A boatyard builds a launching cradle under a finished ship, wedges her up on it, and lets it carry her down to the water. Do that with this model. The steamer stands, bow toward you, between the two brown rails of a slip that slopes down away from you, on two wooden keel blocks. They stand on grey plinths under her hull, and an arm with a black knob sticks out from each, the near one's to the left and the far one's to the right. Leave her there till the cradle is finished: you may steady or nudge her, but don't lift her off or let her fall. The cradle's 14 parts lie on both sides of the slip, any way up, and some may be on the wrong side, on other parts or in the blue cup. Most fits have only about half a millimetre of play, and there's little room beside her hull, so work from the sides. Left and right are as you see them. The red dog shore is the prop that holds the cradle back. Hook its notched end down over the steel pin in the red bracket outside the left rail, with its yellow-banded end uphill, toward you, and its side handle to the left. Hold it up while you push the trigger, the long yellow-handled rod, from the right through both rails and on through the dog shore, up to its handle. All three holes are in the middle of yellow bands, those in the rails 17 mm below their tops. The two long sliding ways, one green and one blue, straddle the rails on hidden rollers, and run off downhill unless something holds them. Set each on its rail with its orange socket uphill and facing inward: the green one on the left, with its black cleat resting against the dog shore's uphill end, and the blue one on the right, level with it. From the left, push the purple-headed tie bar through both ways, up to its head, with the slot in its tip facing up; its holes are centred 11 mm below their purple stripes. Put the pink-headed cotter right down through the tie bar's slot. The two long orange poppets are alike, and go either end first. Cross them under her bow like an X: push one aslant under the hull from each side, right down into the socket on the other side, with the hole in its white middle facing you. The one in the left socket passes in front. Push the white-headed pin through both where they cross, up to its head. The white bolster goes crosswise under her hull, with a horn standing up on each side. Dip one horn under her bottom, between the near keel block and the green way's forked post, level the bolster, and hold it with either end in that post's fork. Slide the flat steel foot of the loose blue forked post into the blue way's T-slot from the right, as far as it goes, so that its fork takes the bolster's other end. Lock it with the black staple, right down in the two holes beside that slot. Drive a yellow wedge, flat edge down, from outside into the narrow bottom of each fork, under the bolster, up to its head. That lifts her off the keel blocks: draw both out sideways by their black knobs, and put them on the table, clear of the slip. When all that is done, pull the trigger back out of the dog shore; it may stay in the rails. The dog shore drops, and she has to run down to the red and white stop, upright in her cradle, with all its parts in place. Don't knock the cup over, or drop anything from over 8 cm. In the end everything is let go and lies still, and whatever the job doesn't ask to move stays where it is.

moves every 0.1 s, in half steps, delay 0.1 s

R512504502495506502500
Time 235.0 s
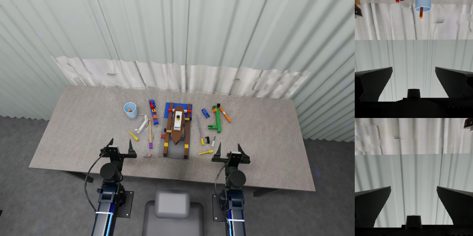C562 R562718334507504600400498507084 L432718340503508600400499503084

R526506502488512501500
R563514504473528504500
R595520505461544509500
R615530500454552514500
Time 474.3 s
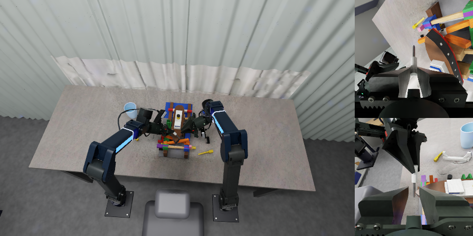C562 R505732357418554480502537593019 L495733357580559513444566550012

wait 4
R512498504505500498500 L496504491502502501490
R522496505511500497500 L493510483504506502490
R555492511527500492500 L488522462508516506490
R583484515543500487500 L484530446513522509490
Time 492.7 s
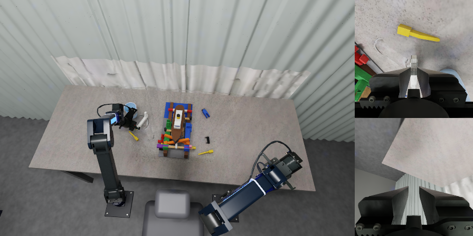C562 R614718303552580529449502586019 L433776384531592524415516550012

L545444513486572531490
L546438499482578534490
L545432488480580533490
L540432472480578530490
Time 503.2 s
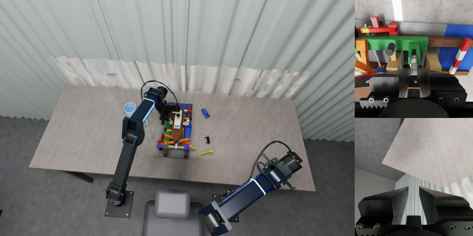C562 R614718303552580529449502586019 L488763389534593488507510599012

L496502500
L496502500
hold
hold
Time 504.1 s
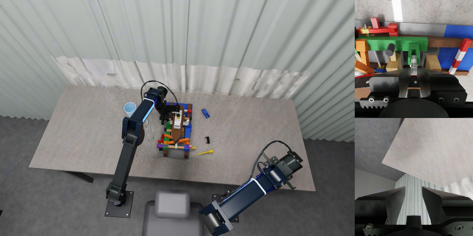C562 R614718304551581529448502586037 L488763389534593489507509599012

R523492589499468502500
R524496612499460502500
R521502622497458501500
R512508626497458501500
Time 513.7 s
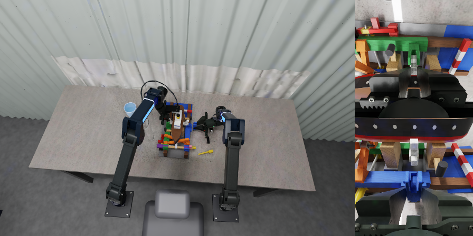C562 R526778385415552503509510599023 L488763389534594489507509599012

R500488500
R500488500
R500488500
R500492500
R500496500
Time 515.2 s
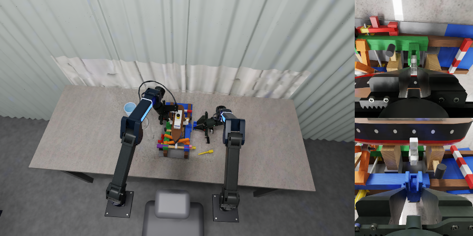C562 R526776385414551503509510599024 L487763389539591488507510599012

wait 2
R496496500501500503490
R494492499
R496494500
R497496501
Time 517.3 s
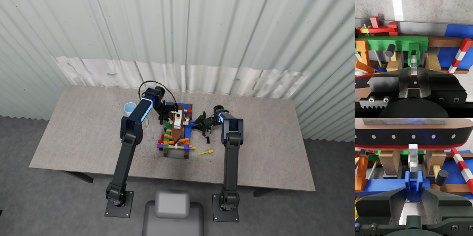C562 R522776386414550504510511599024 L487763389538592488507510599012

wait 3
R496498500
R491498500 L502500501500496500490
R488500501
R487500500
R488500501
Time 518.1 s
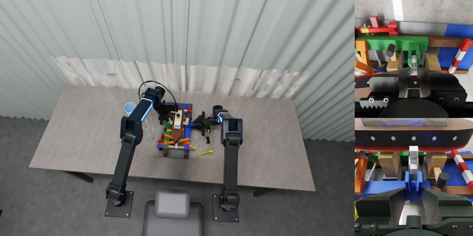C562 R521776386414550504510511599024 L487763389538592488507510599012

R488500501
R488500501
R487500500
R487498500
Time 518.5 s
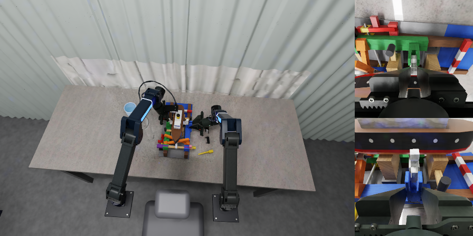C562 R519776386413550504510511599024 L487763389538592488506510599012

R486498501
R484500500
R482498500
R482498500
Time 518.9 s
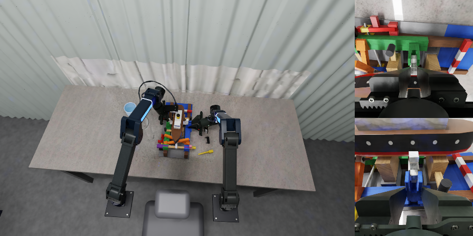C562 R517776386414550504512512599024 L487763389538592488506510599012

R485498499
R485498499
R485498499
R485498499
R485498499
R485498499
R487498500
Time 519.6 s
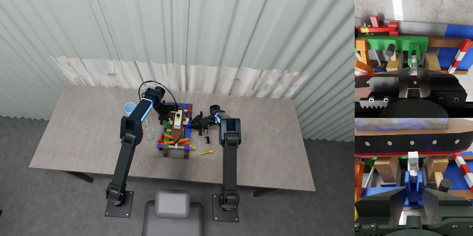C562 R517776386414551504512512599024 L487763389538592488506510599012

R487498500
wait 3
L500502500501502503490
L503504499500504504490
L502504501
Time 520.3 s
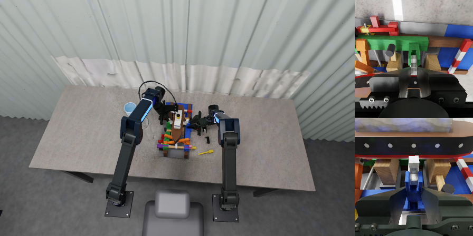C562 R515776386414551504511510599024 L487763389538592488506510599012

hold
hold
hold
R500498500501500503514 L500502500502502501514
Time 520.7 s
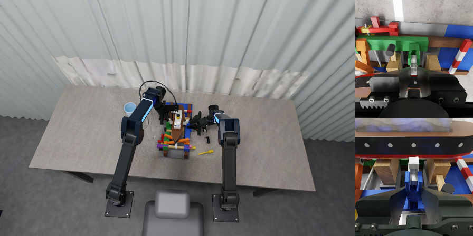C562 R515776386414551504511511599024 L487763389537592488507511599012

R501498498501500503513 L500502500502502501513
R501498498499500502511 L498502499502502501510
R515518501499502488500 L498494504
R516520504499504488500 L495494504
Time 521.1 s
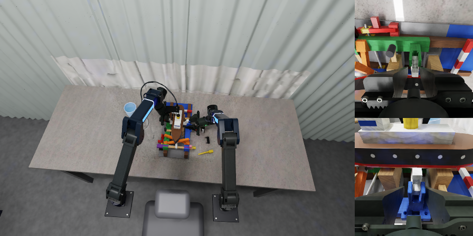C562 R512773386411545502508510599035 L488764388536593487508511599023

R514516503498504490500 L497492505
R509510500499502493500 L498492504
R504504500 L499494502
hold
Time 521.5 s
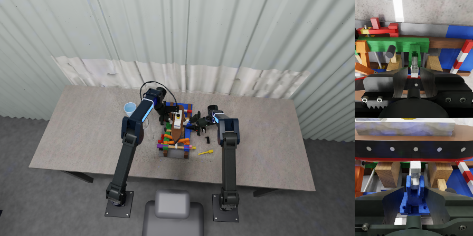C562 R514775386413549503509510599035 L487764389536593487508511599023

hold
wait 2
R504492500 L499492502
R509486500 L496482503
R518472500 L489462503499498502500
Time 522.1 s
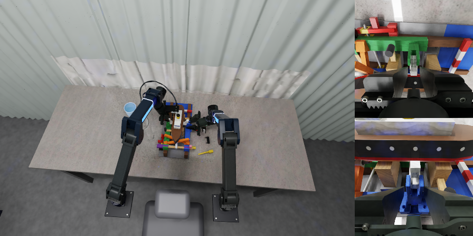C562 R514775386413550503510510599035 L488762390536593489508509599023

R525462500 L483448502497496501500
R529470497499500497500 L466432500498482504500
R528484494500500496500 L452426497499472506500
R533506488503498490500 L435414495502458508500
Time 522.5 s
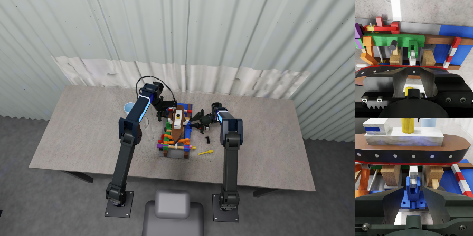C562 R519769387414550504510509599035 L484751391536593492502508600023

R540518485505498487500 L427408493505450507500
R557530478506496480535 L421410483508442506500
R570536471507494474535 L421414478508440506500
R582540460507490470522 L420420467511438506500
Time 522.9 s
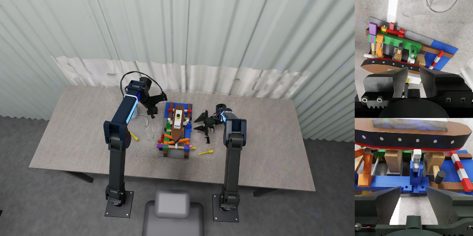C562 R526772385418556505510506599047 L471736388533594503476505597023

R586540453508488468505 L418428459510438503500
R585538448504486471500 L417436447511436501500
R578534447503484472500 L418442441513434500500
R565526451502484476500 L419452432515432497500
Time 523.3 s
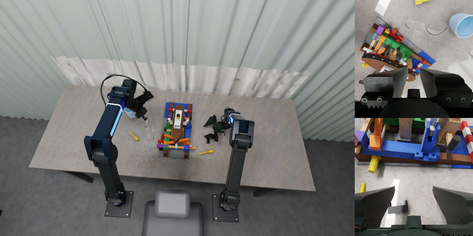C562 R544780376431572503504500600069 L454720377525594522438498579023

R554520454501486480500 L420460428518430496500
R536512467500488487500 L422474420519428494500
R523508478498492492500 L424484417520428492500
R508504489499494497500 L431498418521428491500
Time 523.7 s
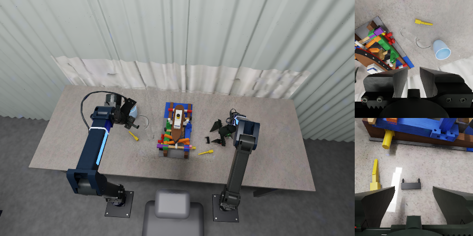C562 R553783369439579499497499600069 L439714360513591539411493546023

R501500494 L436506421524430490500
R500500496 L447514433524438490500
R498500495 L455516444524446490500
R500500496 L470512468517462493500
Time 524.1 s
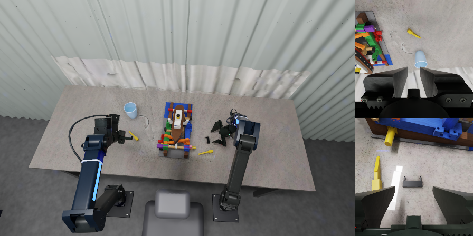C562 R554783368439579498495499600069 L428717344500585552400496508023

R500500496 L479504484512474495500
L488496501510486498500
L493496505506492501500
L494492506506496501500
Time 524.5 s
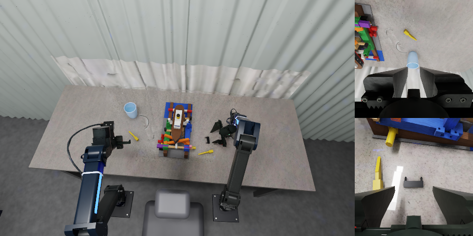C562 R554783368439579497495499600069 L426719340496583556400499494023

L494492506
L497492505
L497492505
L497494505
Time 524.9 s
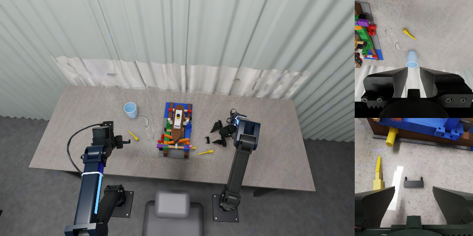C562 R554783368439579497494499600069 L425719340495582557400499493023

L498496504
hold
hold
hold
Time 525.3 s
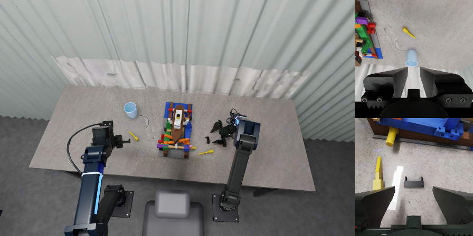C562 R554783368439579497494499600069 L425718340495582558400499493023

hold
R497508501
R496516500
R488532501
R483544498
R485544499
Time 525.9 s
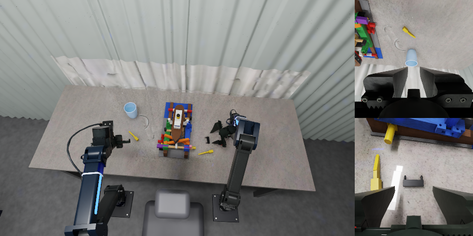C562 R554786368439580498495499600069 L425718340495581558400499493023

R486536501
R489524503
R491516500
R494508499
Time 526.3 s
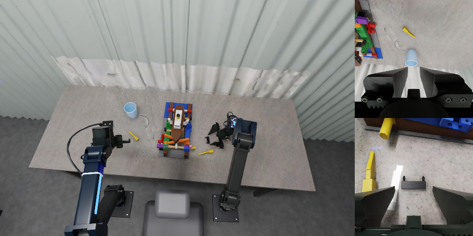C562 R551792368440580497494499600069 L425718340495581558400499493023

R496506498
R497504501497502501460
R496504500497502501460
R496504498497502501460
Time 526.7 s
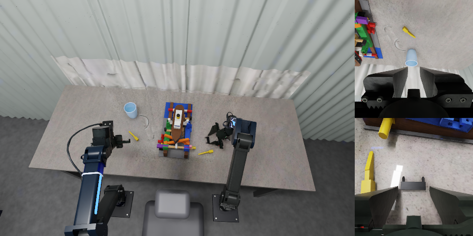C562 R551792368440580497494499600051 L425718340495581558400499493023

R497504496499502502460
R497504496500500500460
R499504497498500499460
hold
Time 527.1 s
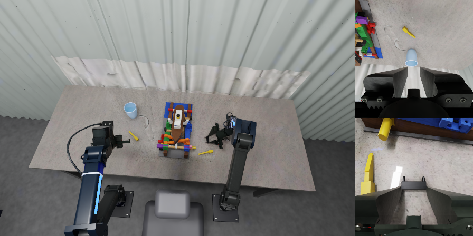C562 R550792368439579498495499600045 L425718340495581558400499493023

hold
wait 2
R500494500
R500484500
R500464500503496499490
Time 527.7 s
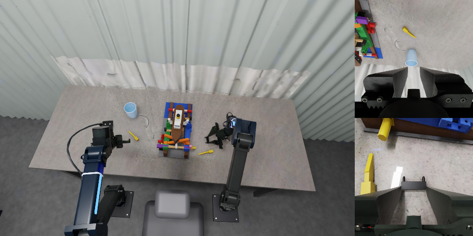C562 R550792368439579497495499600045 L425718340495581558400499493023

R499444502506492501490
R489444512522476505490
R483456516536460508490
R478468520548446512490
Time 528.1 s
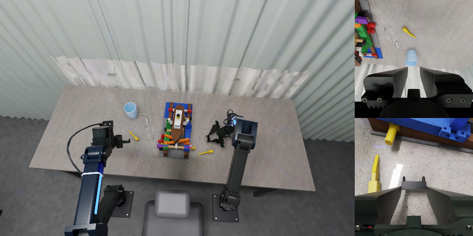C562 R551786368441580497486494599045 L425718340495581558400499493023

R473470524554438513490
R470472527560432514490
R469476524561432512490
R468478522561432512490
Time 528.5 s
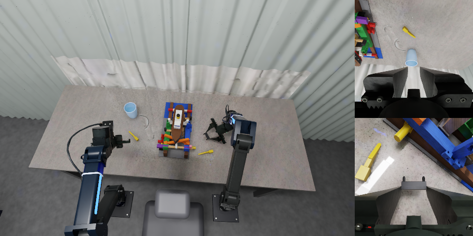C562 R548782372438578499453464581045 L425718340495581558400499493023

R470476522563434513490
R471474525565434514490
R469474524565434514490
R469474524565434514490
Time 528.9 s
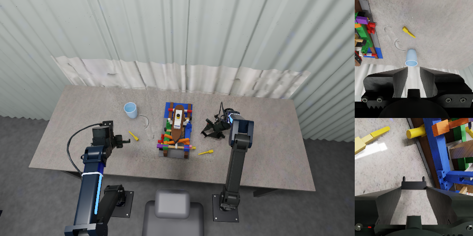C562 R543780375435576500430440539045 L425718340495581558400499493023

R469474524567434515490
R468472522568436513490
R467470523569436514490
R466470525569436514490
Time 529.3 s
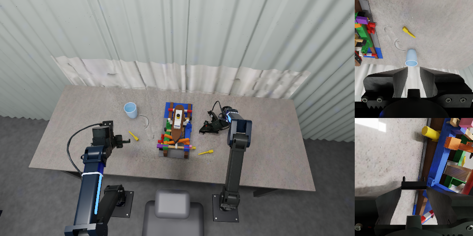C562 R540779377431573500428432487045 L425718340495581558400499493023

R466468525571436515490
R466470521569438514490
R466470521569440514490
R465468522570440517490
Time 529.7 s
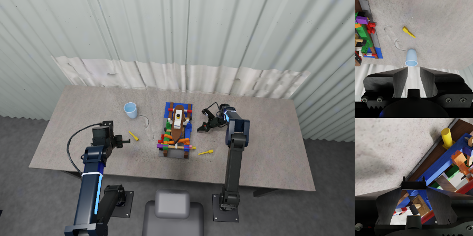C562 R536776381428570501446445437045 L425718340495581558400499493023

R464468521570440517490
R466470518566446517490
R466470516560452514490
R461482513545464513490
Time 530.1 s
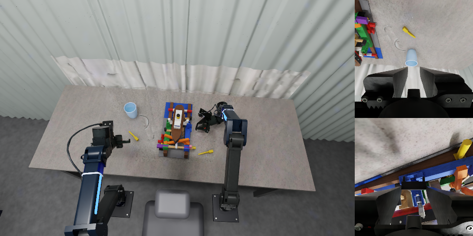C562 R531774384425566501475473407045 L425718340495581558400499493023

R458494511534476513490
R462500507518488512490
R471498507511494513490
R480488508507498513490
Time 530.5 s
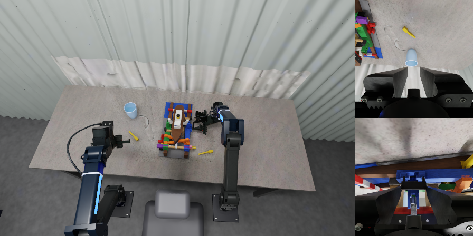C562 R525776384424565500490488401045 L425718340495581558400499493023

R487484507505498512490
R490482506503500511490
R490482506503500511490
R490482506503500511490
R490482506503498511490
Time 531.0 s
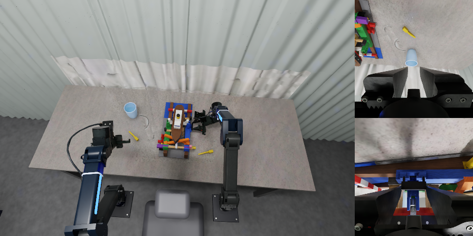C562 R524776384424565500490489401045 L425718340495581558400499493023

R491484504504498509490
R493490501502500505490
hold
R501496503
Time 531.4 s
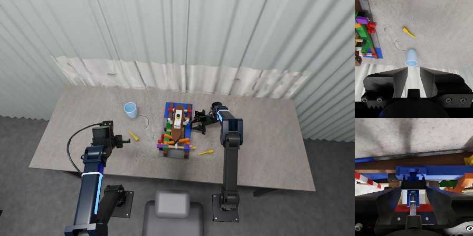C562 R523775385421561500491489401045 L425718340495581558400499493023

R501496503
R499496502
hold
hold
hold
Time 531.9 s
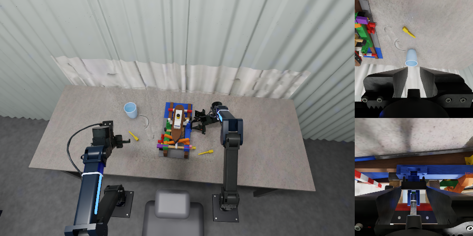C562 R523774385421561501491490401045 L425718340495581558400499493023

hold
R495504502
R488506501500498500490
R491506500
R496506500
R498506499
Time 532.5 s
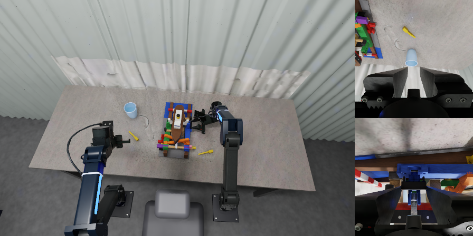C562 R523774385421561501491490401045 L425718340495581558400499493023

R500506500
R499512497
R499518497
R500520496
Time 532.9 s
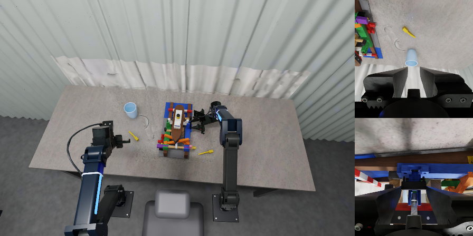C562 R522775386421561501492490401045 L425718340495581558400499493023

R499518497
R499518497
R501518498
R501514498
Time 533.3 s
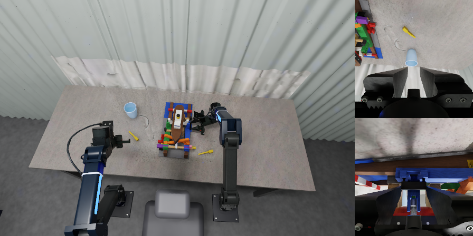C562 R522777385421561500492490401045 L425718340495581558400499493023

R499508497
R501504498
R501504498
R501504498
R501504498
R501504498
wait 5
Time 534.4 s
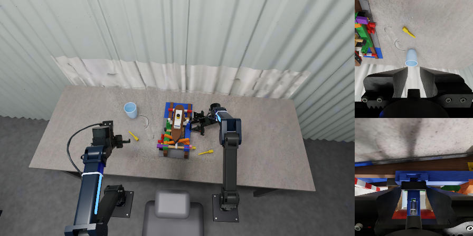C562 R522778385421561500492489401045 L425718340495581558400499493023

R500506500
R498512499
R498512499
R503510499
R504510500
R504510500
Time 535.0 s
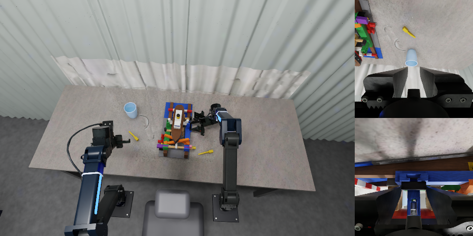C562 R522779385420560501491489401045 L425718340495581558400499493023

R504510500
R505510498
R504510500
R504510500
R504510500
R503508499
R503508499
R503506499
R503506499
R503506499
R503506499
R503506499
R503506499
R503506499
R503506499
R502504501501500498514
R500500500500500500513
R500500500500500500511
R494486499501498507500
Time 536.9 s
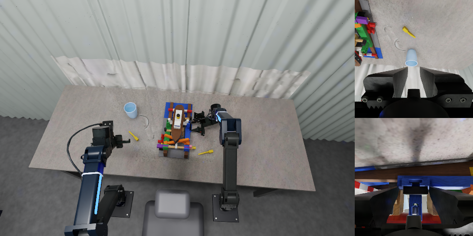C562 R523781385422562501491490401056 L425718340495581558400499493023

R494486499499498506500
R494486499499500506500
R494486499501500507500
R495486497501500507500
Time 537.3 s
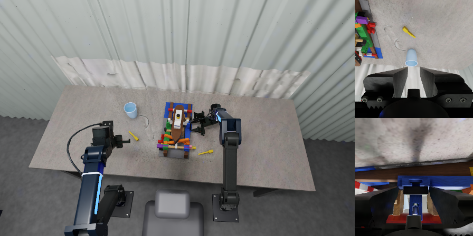C562 R523781385422562501491490401056 L425718340495581558400499493023

R494486499499498506500
R496488500
R496490500
R496494498
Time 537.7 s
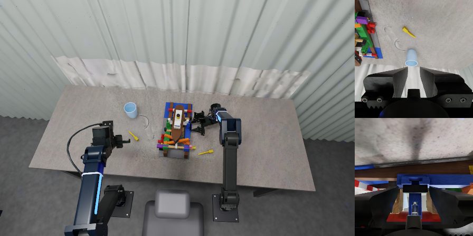C562 R523780385421561500491490401056 L425718340495581558400499493023

R497494501
R498494504
R499496502
hold
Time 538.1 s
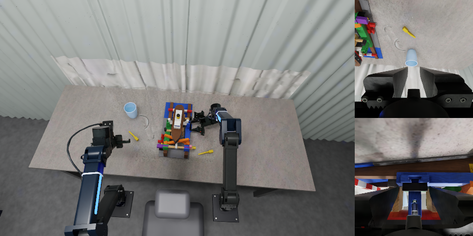C562 R522779385420560500492490401056 L425718340495581558400499493023

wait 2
R507496499
R514490499
R530480495
R548472496503500499500
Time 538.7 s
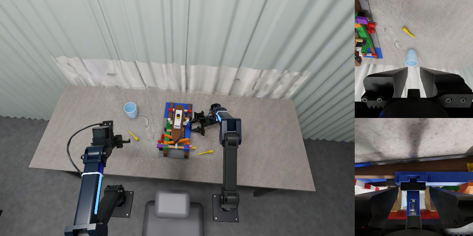C562 R523779384420560499493489401056 L425718340495581558400499493023

R567478481506498494500
R573490464508492489500
R579508438508486484483
R583518422510482481483
